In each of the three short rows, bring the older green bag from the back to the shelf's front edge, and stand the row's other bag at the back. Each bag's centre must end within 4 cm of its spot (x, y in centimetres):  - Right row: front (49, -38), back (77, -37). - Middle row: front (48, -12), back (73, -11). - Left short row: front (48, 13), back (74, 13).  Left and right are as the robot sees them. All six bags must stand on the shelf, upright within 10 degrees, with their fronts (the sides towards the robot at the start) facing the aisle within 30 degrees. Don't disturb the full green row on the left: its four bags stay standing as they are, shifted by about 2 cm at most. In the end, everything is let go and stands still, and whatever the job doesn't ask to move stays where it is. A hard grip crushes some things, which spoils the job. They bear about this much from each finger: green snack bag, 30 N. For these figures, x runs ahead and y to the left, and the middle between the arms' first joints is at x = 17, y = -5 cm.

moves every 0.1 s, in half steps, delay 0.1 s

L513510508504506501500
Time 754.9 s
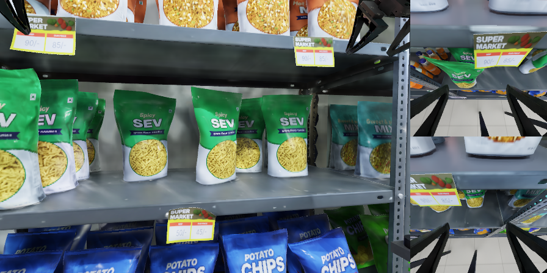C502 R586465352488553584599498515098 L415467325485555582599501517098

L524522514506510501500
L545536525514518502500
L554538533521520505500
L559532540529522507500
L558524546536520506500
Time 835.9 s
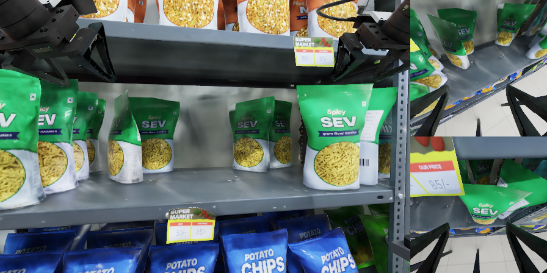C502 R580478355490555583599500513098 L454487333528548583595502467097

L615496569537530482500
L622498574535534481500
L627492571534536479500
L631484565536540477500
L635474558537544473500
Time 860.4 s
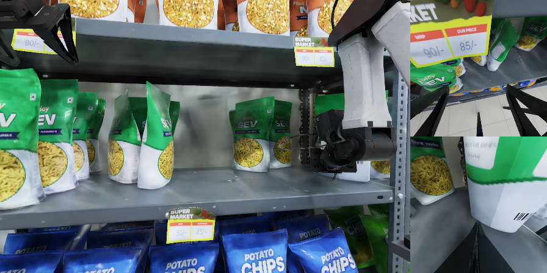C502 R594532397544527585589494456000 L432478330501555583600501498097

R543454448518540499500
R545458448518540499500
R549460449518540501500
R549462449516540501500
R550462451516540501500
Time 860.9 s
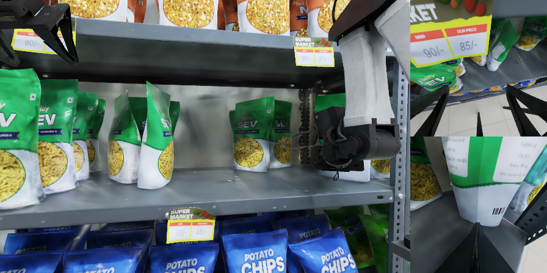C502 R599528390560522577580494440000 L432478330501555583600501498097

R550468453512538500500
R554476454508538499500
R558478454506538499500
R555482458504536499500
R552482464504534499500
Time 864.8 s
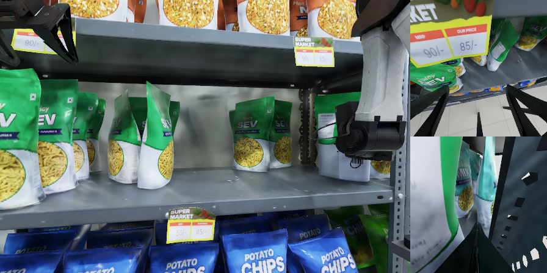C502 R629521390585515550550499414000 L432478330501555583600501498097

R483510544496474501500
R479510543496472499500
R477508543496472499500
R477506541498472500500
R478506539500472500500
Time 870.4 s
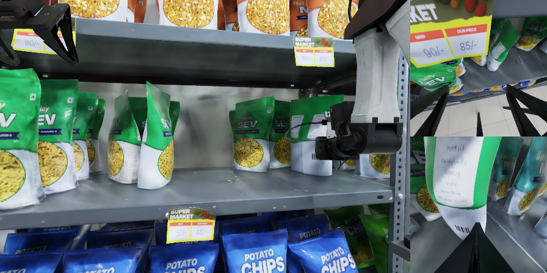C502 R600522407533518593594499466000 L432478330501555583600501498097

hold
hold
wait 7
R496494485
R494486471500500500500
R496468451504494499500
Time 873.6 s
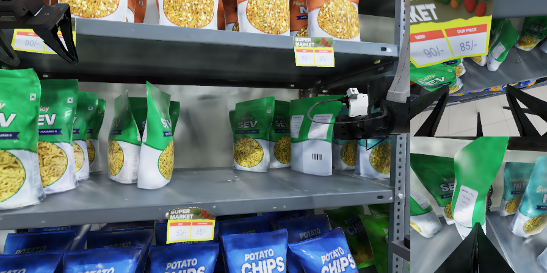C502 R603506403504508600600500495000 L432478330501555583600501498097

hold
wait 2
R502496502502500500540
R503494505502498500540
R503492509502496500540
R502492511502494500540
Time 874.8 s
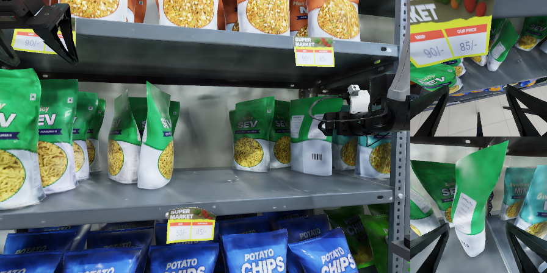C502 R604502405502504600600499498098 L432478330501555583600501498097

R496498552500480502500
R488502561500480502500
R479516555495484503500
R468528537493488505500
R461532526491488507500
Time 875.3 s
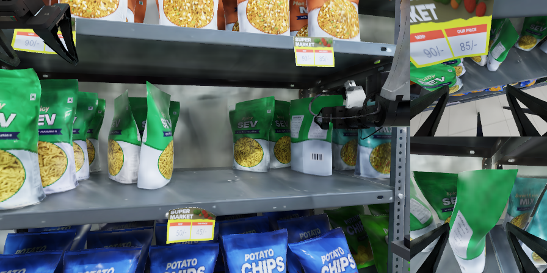C502 R604496414494499600600498506098 L432478330501555583600501498097

R445532514493486505500
R438530506493486505500
R433530491495482505500
R431532475495480505500
R446538469495480505500
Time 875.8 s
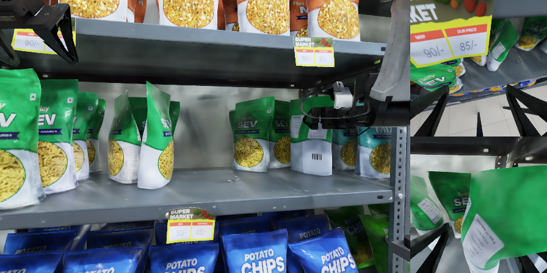C502 R595497415485499599599498514098 L432478330501555583600501498097

R448540468495478505500
R460536482497480506500
R473540494497482506500
R487548508497486506500
R499558518495490505500
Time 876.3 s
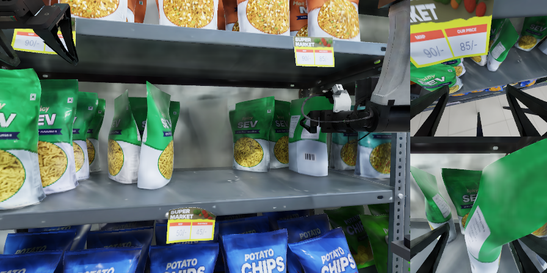C502 R591500412479498598598497521098 L432478330501555583600501498097

R504558529495492505500
R505552533497494506500
R502540525497496504500
R499540520497496504500
R496540515
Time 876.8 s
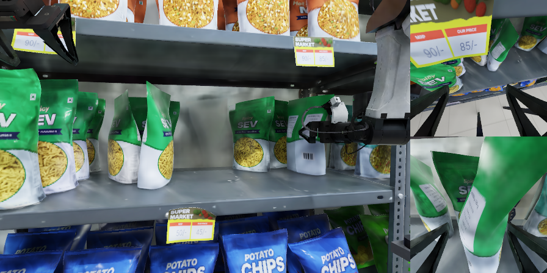C502 R592508417476500597597498524098 L432478330501555583600501498097

R495542517
R494544515495498503500
R494538509495498505500
R494536509495498505500
R493536509
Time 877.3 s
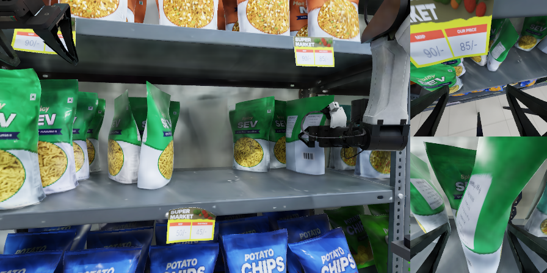C502 R593511420476500597597498524098 L432478330501555583600501498097

R492540511495498503500
R490542511495498503500
R489538508495498505500
R489534504495498505500
R488530502495498503500
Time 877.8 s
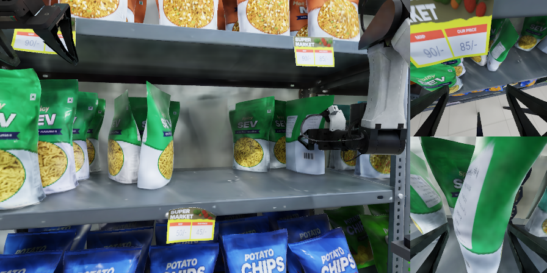C502 R594513421476500597597498524098 L432478330501555583600501498097

R488528502495498503500
R488528502495498503500
R488528502495498503500
R488526502495498505500
R490522500493500505500
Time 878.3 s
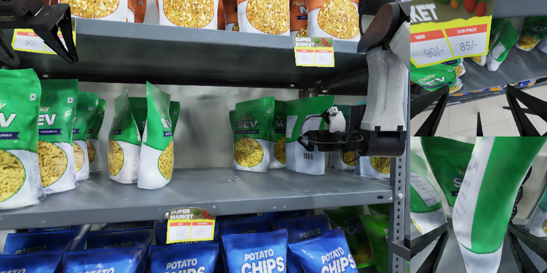C502 R593514421476499597597498524098 L432478330501555583600501498097

R490514500493500503500
R494510499
R498508500
R500508498
R500508498
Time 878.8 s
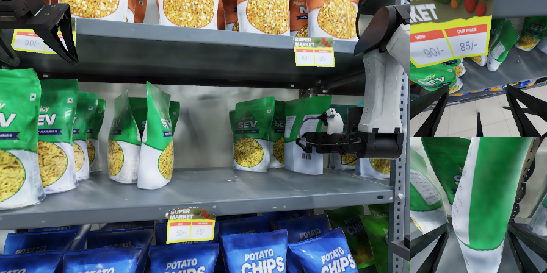C502 R592515422476500597597499524098 L432478330501555583600501498097

R500508498
R500508498
R500506498
hold
hold
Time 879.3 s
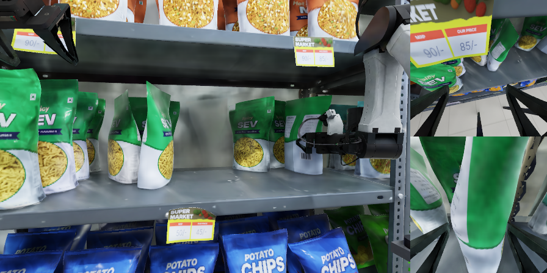C502 R592516422476501597597500524098 L432478330501555583600501498097

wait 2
R500496498
R500496498
R500496498
R500494498
R500494498502498500495
R500494498502498500495
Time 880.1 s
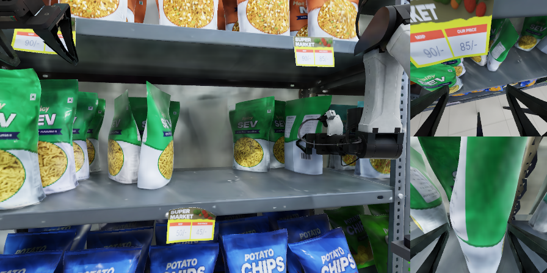C502 R592517422476503597597501524096 L432478330501555583600501498097

R500494498502498500490
R500494500502500500490
R500494500502498500490
R500494500502500500490
R500494500502500500490
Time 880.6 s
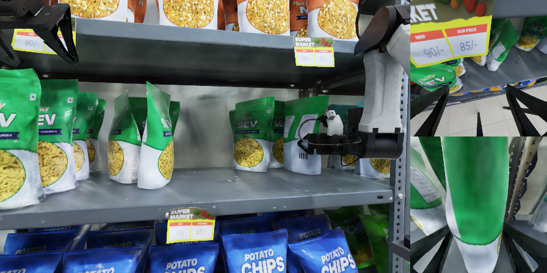C502 R592517422476503597597501524083 L432478330501555583600501498097

R500494500502500500490
R500494500502500500490
R500494500502500500490
R500494500502500500495
R500494500502500500495
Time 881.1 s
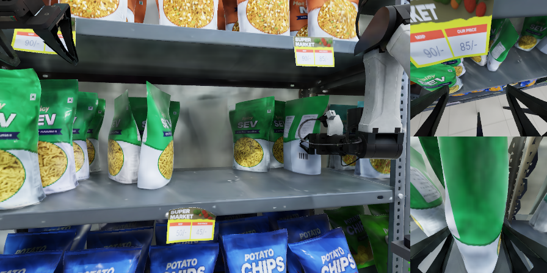C502 R592517421476503597597501524077 L432478330501555583600501498097

R500494500502500498495
R500496500502500500505
R500494500
R500494500
R500496500
R500496500
R500496500
R500496500
R500496500
R500496500
R500496500
R500496500
R500496500
R501494496502504498500
R503492492502508498500
R506490487500514498500
R508488485500520498500
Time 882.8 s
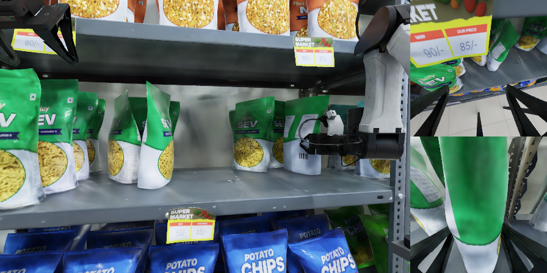C502 R592517420476502597597501524077 L432478330501555583600501498097

R513484484498530498500
R519482483501536496500
R523480481499544496500
R529478480501550494500
R532480479501554494500
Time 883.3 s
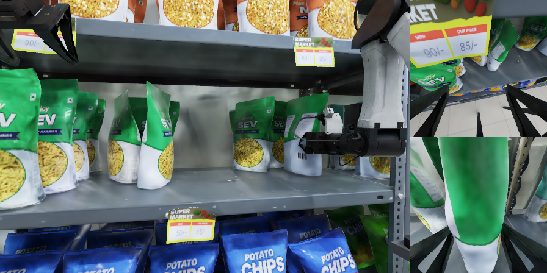C502 R589517415486506599599503514077 L432478330501555583600501498097

R536480479501558494500
R538480480501560494500
R540480478503560494500
R540482476503560494500
R541482474503560494500
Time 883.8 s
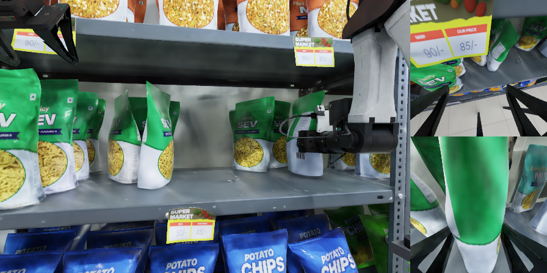C502 R586516411509508599600501491077 L432478330501555583600501498097

R539482472503562494500
R537484469503562494500
R536486467503562492500
R534486465503562492500
R534488465503562494500
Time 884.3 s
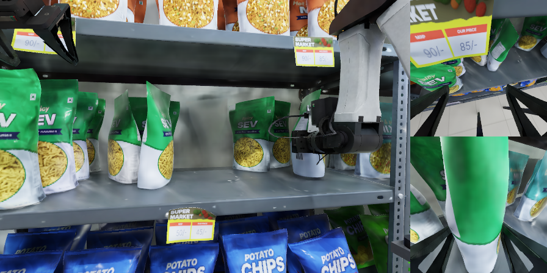C502 R585516407532508594595500468077 L432478330501555583600501498097

R532490465503560494500
R529492470503556494500
R526494474503554494500
R523498479503546496500
R523502483501540496500
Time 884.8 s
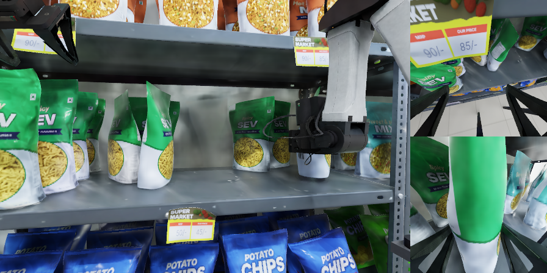C502 R584515401554506584584499446076 L432478330501555583600501498097

R522504487499532496500
R522504491497526495500
R519504495495522493500
R514506498495518493500
R512506498495516493500
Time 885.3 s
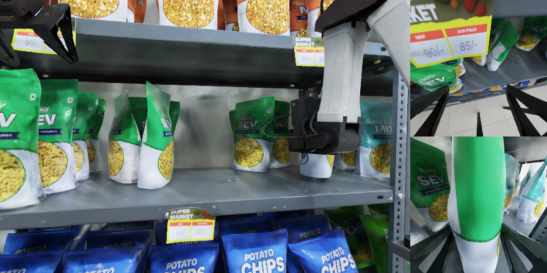C502 R586515400560505580580501440076 L432478330501555583600501498097

R511506498495514493500
R511506496493510493500
R509506495493506495500
R507506497495504495500
R504504499
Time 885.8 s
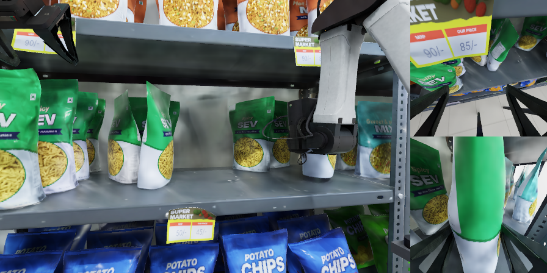C502 R587515400565504576576500435076 L432478330501555583600501498097

R502504498
hold
hold
hold
R500502500500498502523 L508502501502502500500
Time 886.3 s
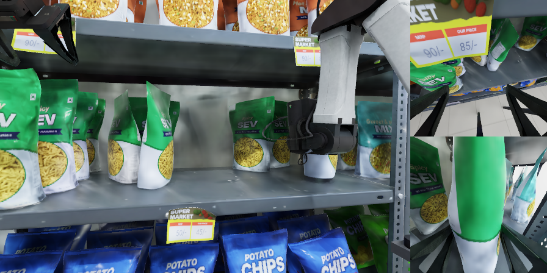C502 R587515399566504575575498434076 L432478330501555583600501498097

R500502500500498502523 L515504504504504499500
R486498488498498502513 L531508511510506500500
R472496473 L536510514514504498500
R459488449495496503500 L545510521518502499500
R452480430495494505500 L544504529523498497500
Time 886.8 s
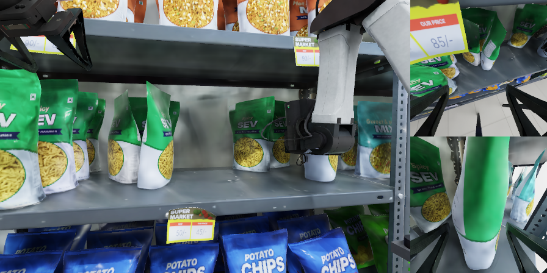C502 R585515398566505575576496435098 L440480331509554584599501488097

R461474411495490507500 L552506541527496496500
R471478404491486507500 L559504550532494493500
R487486405487482506500 L576504560536494489500
R495492414483478503500 L590502573538492488500
R506502424480476501500 L599502580536492488500
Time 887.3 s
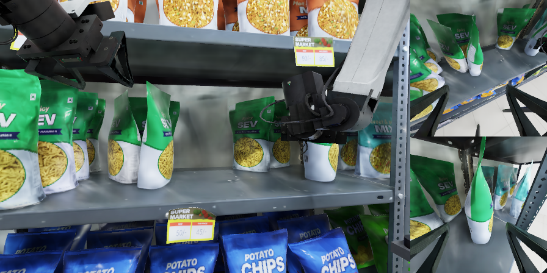C502 R576504381556507583583504444098 L460488337521544587597504475097

R507512432476472498500 L601494581537494484500
R503518442474470496500 L603484581538496480500
R500522449470466495500 L607476578538498476500
R499528455469464493500 L612474574538502476500
R499530457467464493500 L614474573536504477500
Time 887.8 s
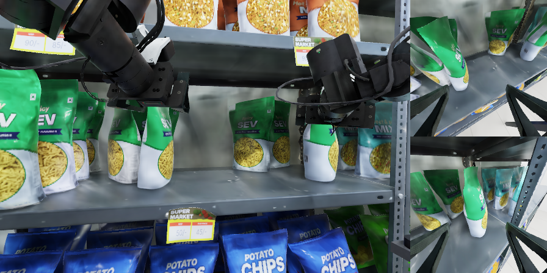C502 R578496370544512589589506455098 L483497351524536590596507472097

R496528459465464492500 L614466575536506477500
R496524459465462492500 L621456578534508477500
R496504463464460496500 L627444581534508477500
R496492463466460499500 L629444581532510477500
R493486465462458498500 L629454579529512480500
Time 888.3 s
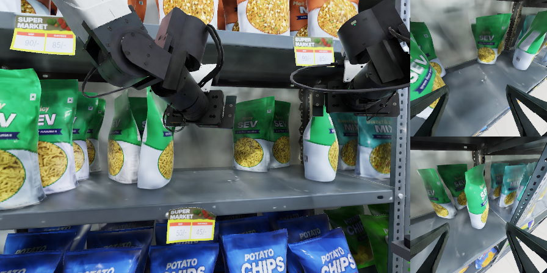C502 R580493364529521594595504470098 L504501364530525592595505468097

R485490465458454495500 L628468577525514484500
R483488465458452497500 L626476576522514487500
R477482466462450500500 L628482575520516489500
R471480467464448500500 L625488578518516491500
R462482470463448502500 L623494580515516492500
